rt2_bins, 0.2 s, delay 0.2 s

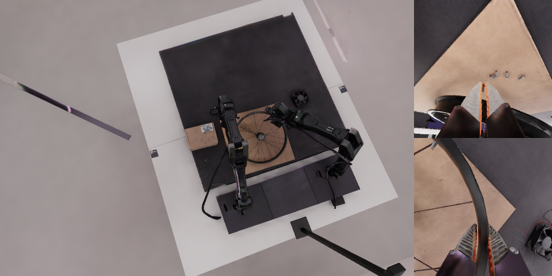R 412 -66 105, 40 1 -92, 60 -75 26, 14. L 450 177 43, -21 -22 -95, 68 -73 2, 5. Camera 196 416 1303, 18 -6 -98, -33 -94 0

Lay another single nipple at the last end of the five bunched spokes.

0 128 128 128 128 128 128 228 127 128 124 128 130 129 255
